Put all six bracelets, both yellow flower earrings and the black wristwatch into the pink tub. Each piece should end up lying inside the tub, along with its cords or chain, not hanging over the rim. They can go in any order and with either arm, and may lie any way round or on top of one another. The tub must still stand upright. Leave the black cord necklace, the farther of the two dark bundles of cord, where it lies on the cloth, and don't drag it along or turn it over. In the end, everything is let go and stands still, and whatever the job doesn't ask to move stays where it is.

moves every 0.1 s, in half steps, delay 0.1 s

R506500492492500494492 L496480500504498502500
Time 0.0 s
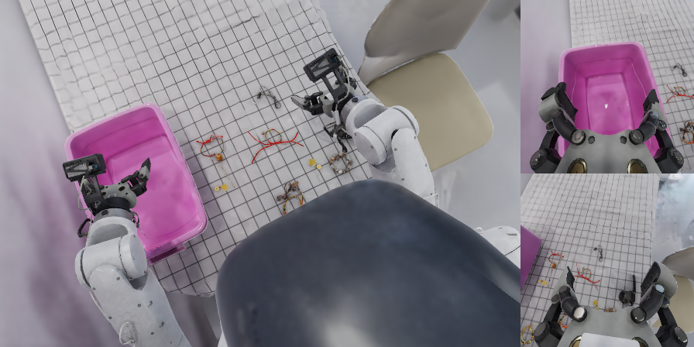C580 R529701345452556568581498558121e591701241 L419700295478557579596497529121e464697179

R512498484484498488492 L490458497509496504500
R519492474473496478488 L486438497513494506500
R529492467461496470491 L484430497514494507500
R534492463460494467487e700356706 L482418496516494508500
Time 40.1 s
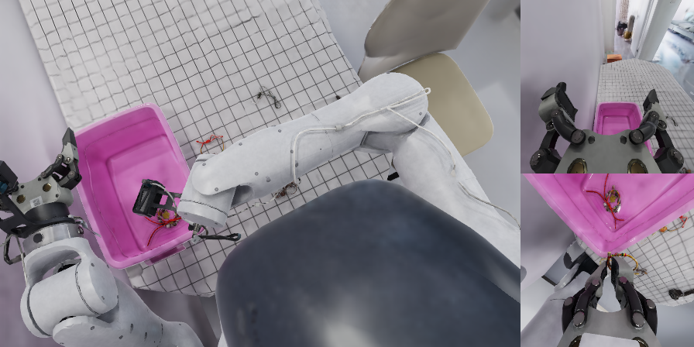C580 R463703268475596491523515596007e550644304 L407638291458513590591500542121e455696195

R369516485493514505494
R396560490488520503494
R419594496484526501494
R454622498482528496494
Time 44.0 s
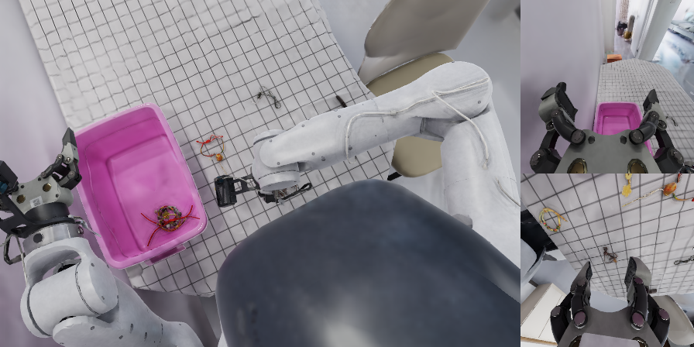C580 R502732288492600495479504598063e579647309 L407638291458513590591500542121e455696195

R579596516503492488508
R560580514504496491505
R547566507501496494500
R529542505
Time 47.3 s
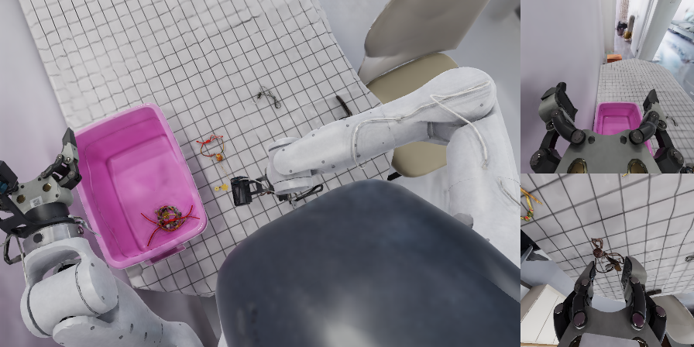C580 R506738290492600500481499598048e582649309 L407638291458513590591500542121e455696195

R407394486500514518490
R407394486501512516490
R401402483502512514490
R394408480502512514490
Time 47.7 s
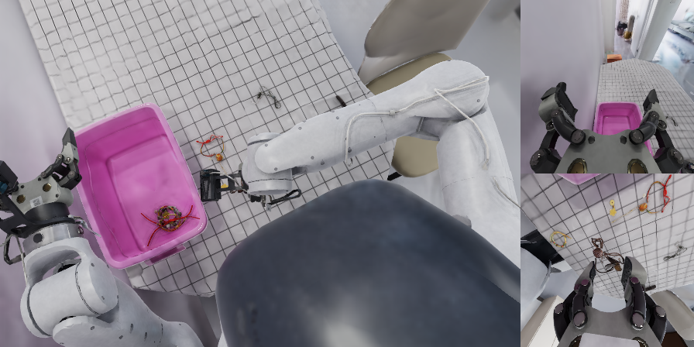C580 R491720288483599501491497600048e576645310 L407638291458513590591500542121e455696195

R384424473503510512490
R378438467503510512490e394464480
R372460462502510510490e387470467
R370474466503510508490
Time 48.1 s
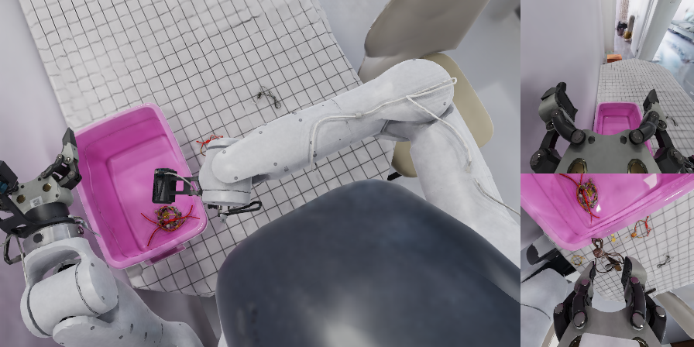C580 R466704283474596505503496600048e556640307 L407638291458513590591500542121e455696195

R370504461498512508490
R371524459497514512490
R398566464492520507490
R418594467489522504490
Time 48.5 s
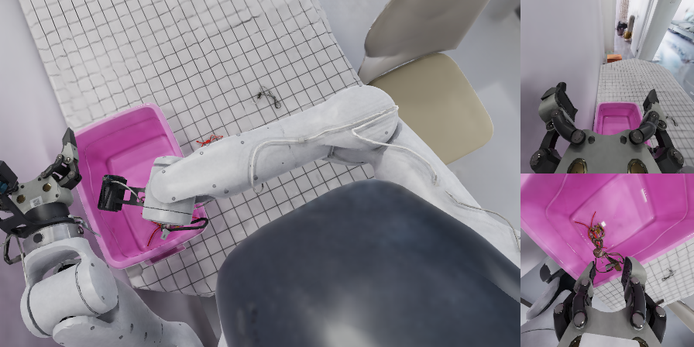C580 R441706278468594507514497599048e536642296 L407638291458513590591500542121e455696195

R459620475487522498490
R485630480488522497490
R508630488491518491490
R515622487493512488490
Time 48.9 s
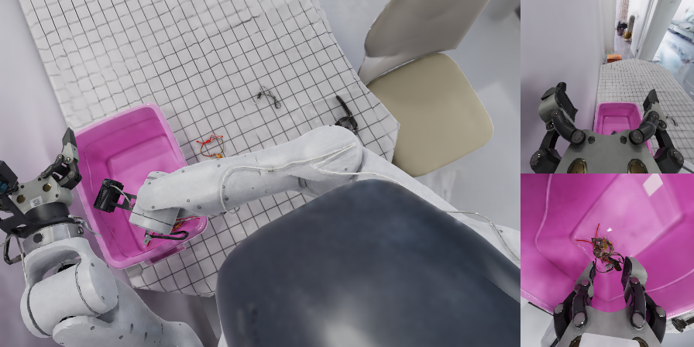C580 R433726275468595506528503596048e528653285 L407638291458513590591500542121e455696195

R512594488496506489490
R510572489498504490490e485536448
R506544492499502493518e488526461
R505528485495502496518
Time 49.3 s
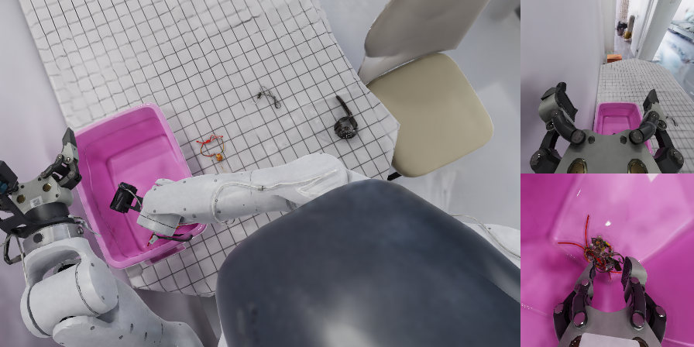C580 R436747275477597506534502594048e525662275 L407638291458513590591500542121e455696195

R500510491498500499516
R500504496
hold
hold
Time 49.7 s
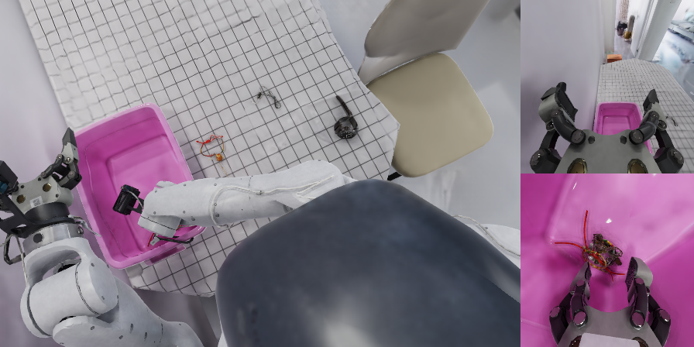C580 R436749273478597505534503594064e524664273 L407638291458513590591500542121e455696195

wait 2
R494474499498498504500
R490450502498496508500
R485408508501490512500
R487382509502482514500
R494364504505472513500
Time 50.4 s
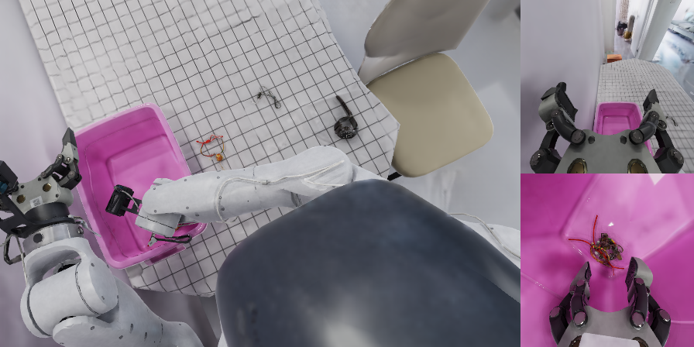C580 R434737273472596503529505596064e527660280 L407638291458513590591500542121e455696195

R509362500509468509500
R541372493513464504500e539450561
R570386489517460502500e552448563
R601422489513464495500
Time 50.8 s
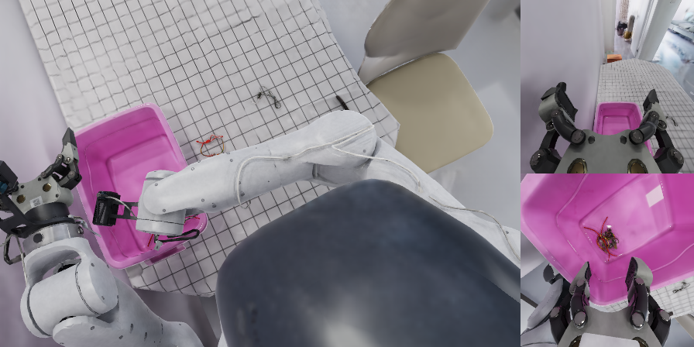C580 R437714271467595502508501600064e533651291 L407638291458513590591500542121e455696195

R622450492512470493500
R633486496510474489500
R638508496508476488500e586464548
R633538491507476486506e573466538
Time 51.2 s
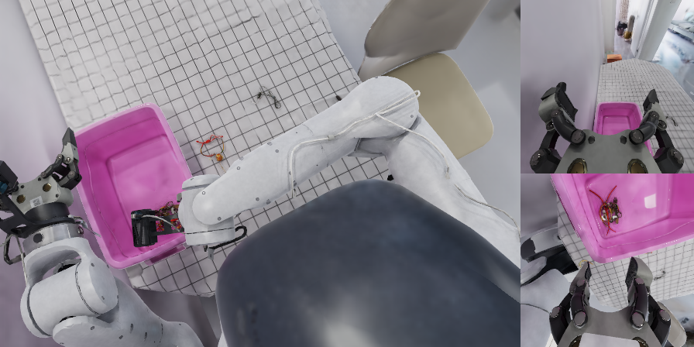C580 R460703267471596502485493599064e547644302 L407638291458513590591500542121e455696195

R624554491508474484506
R602582474507466481506
R581600461507460481500
R559616447503454479500e465518485
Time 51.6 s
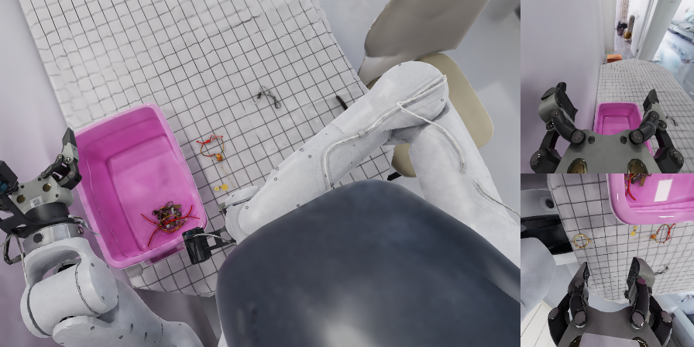C580 R485716263482598502461491591071e557642307 L407638291458513590591500542121e455696195

R543620439502452479500e443524475
R530616443502454481505
R524614441499454484505
R517592451499462488500
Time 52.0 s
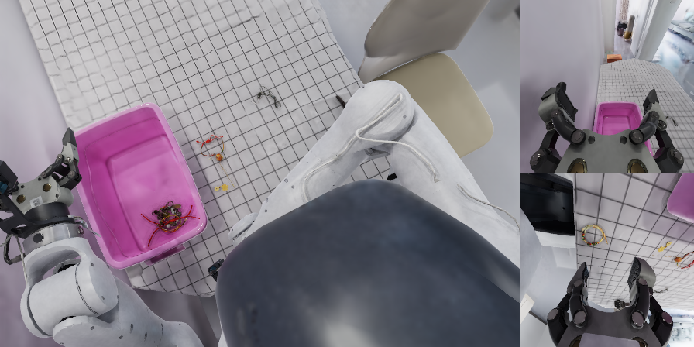C580 R493740252495600500431497573074e549647302 L407638291458513590591500542121e455696195

R514574462498472490500
R508548475499482493500
R507530486500490496500
R501512494
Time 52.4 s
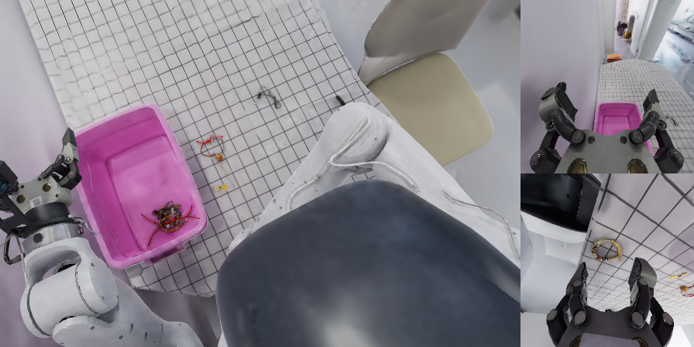C580 R495753245501600498420502559076e542654297 L407638291458513590591500542121e455696195

R501504498
hold
hold
R497518496500496500500
R495534493
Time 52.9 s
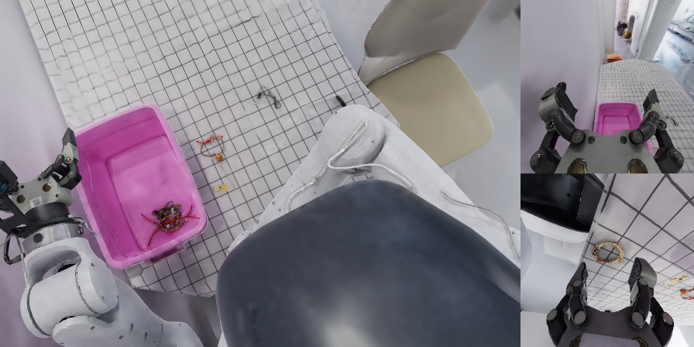C580 R495754244501600498418502558076e542655296 L407638291458513590591500542121e455696195

R499532493
R502524496
R500514500
R500506500
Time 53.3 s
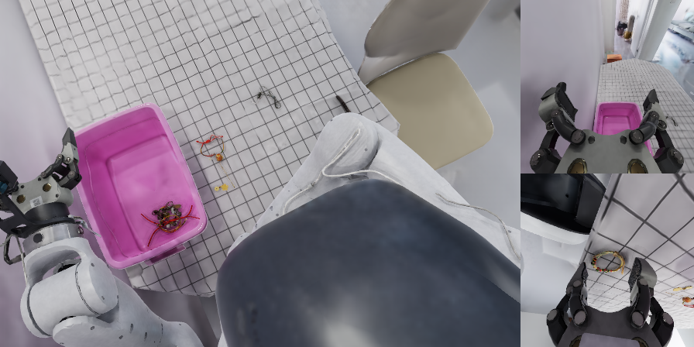C580 R495760243501600498418502557076e541657294 L407638291458513590591500542121e455696195

R500502500500498500460
R500502500500498500460
R500500500500498500460
R501498503500500500460
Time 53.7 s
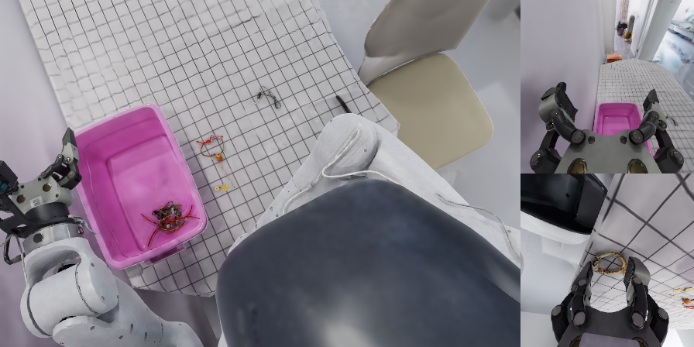C580 R495760243501600498417502556058e540657294 L407638291458513590591500542121e455696195

R501498503500500500460
R501498503500500500460
R498498504
hold
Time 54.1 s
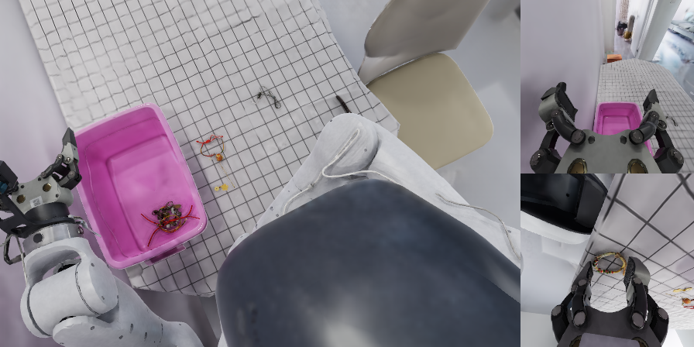C580 R495760243501600498417502556058e541657294 L407638291458513590591500542121e455696195

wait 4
R501486503
R500474504502502501490
R496442513501512503490
R491414522501520503490
R484392543504532506490
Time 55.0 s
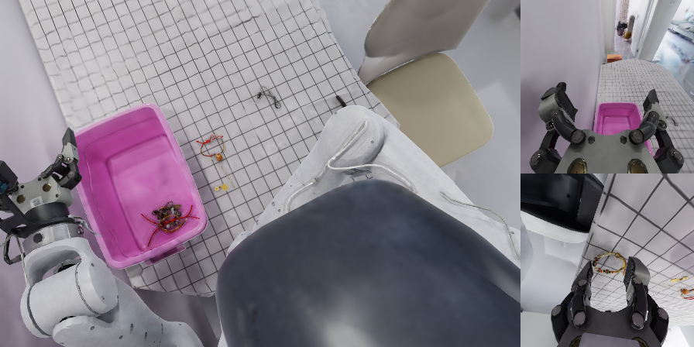C580 R495754244501600498419502559058e542654296 L407638291458513590591500542121e455696195

R480382555504540511490
R477378560503544512490
R475380561505546513490
R460382559504544515490
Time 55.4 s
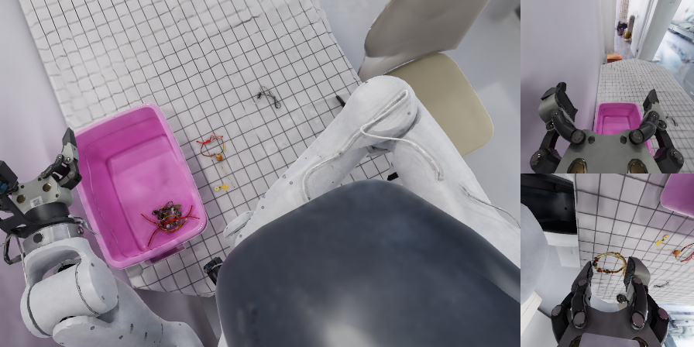C580 R491728255495600501442496581058e550643304 L407638291458513590591500542121e455696195

R447386554501542516490
R418404545498536517490e489440499
R396422536498532517490e464446487
R375446528500526518490
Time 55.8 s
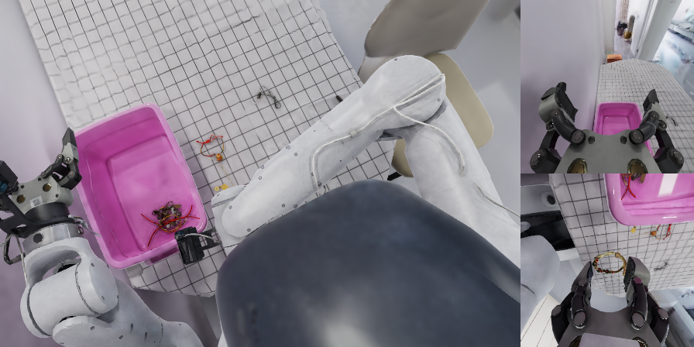C580 R479708265486599503468492594058e551633306 L407638291458513590591500542121e455696195

R367466513496522518490
R367494509490522515490
R367512509489524514490
R381548511488528512490
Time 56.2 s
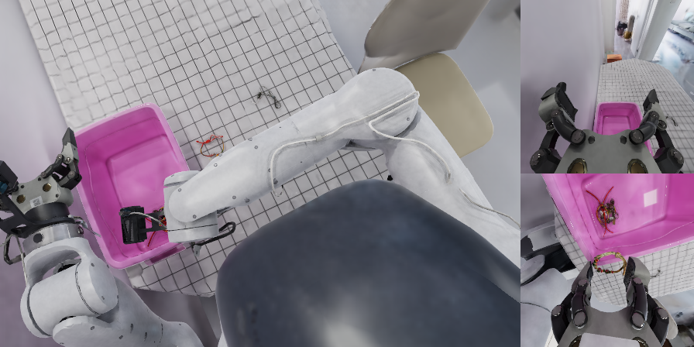C580 R453702270474597503486493599057e540633300 L407638291458513590591500542121e455696195

R395574511486530511490
R432606512483530507490
R459626511483530503490
R485634508486528497490
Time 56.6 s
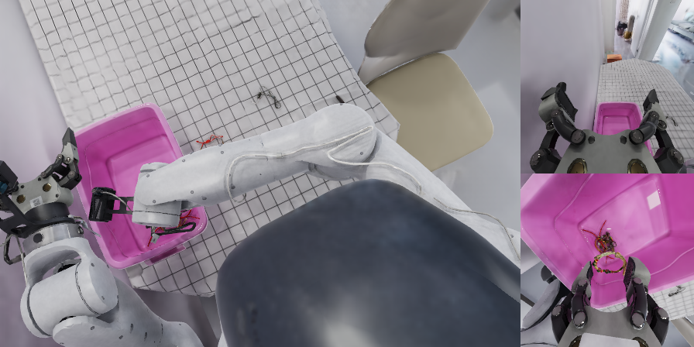C580 R434717274467594500508503600057e530645290 L407638291458513590591500542121e455696195

R494628504489524495490
R501604498493516492490
R502584496495512491490e475546437
R498552495497508492518e479532447
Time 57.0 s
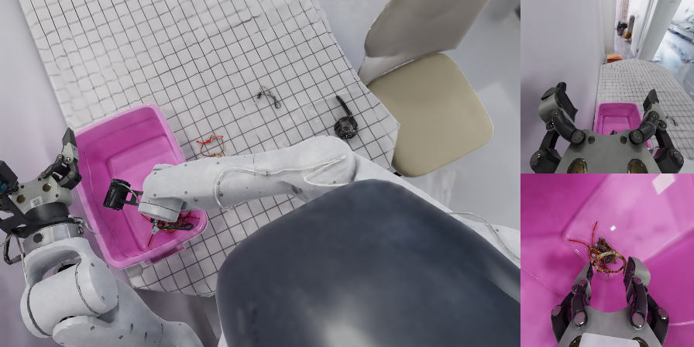C580 R433738276470595499522508597057e527656282 L407638291458513590591500542121e455696195

R500534487496506494518
R496514489499502497516
R499506493
hold
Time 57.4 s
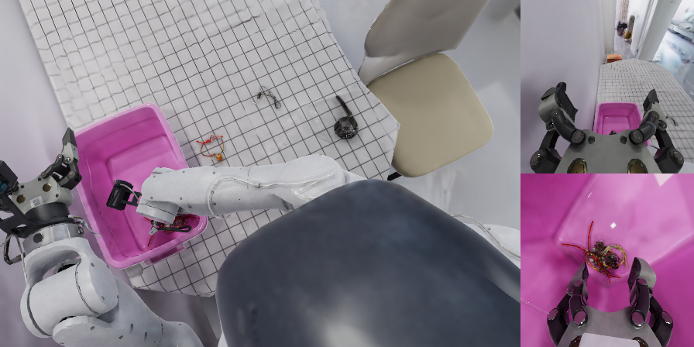C580 R432746276473596499526508596074e524661274 L407638291458513590591500542121e455696195

hold
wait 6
R502474501502488505500
R502448501504476511500
R506410514513454515500
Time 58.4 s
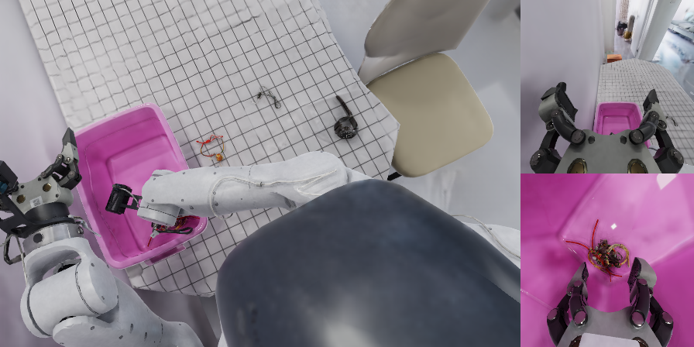C580 R432743274471596498520508598074e525659278 L407638291458513590591500542121e455696195

R509384518518438518500
R518378522525430517500
R526382528529428514500e552444567
R542392534530426512500e561448563
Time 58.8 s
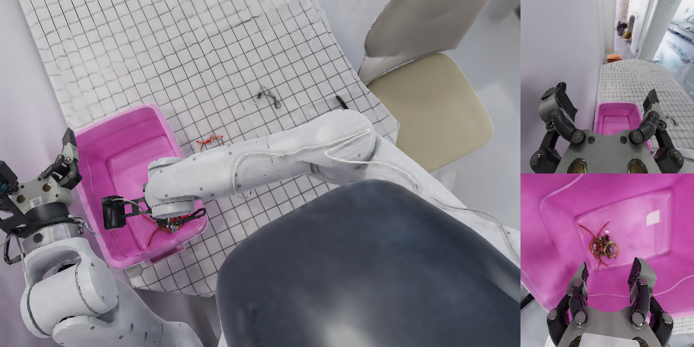C580 R435721275463593495473495596074e535649293 L407638291458513590591500542121e455696195

R549398533527428513500
R560418540531430513493
R568434544534430512493
R577464544535430510488
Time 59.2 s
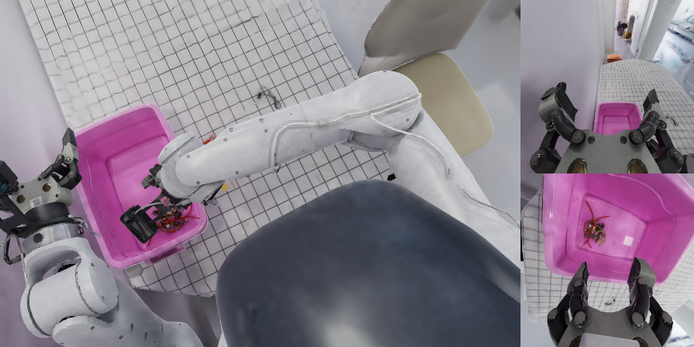C580 R445703280458590493429472565071e548639304 L407638291458513590591500542121e455696195

R578482545535432510491e593484532
R584508543537432507487e590494526
R581522539536432504491
R576538535536432500488
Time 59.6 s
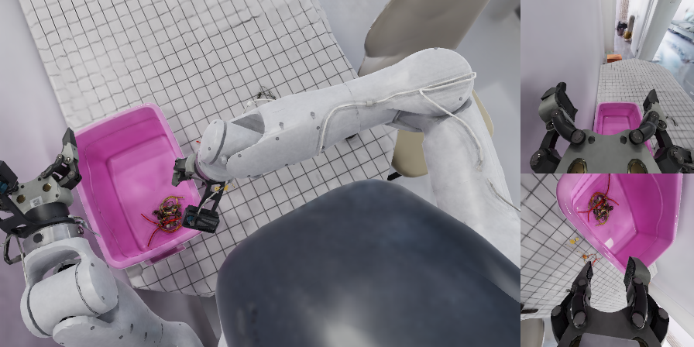C580 R460702287455589494411456510056e564634310 L407638291458513590591500542121e455696195

R570546534538434496492
R564560529537430492488e509432500
R557568525537428487491e480420495
R542574523537430483487
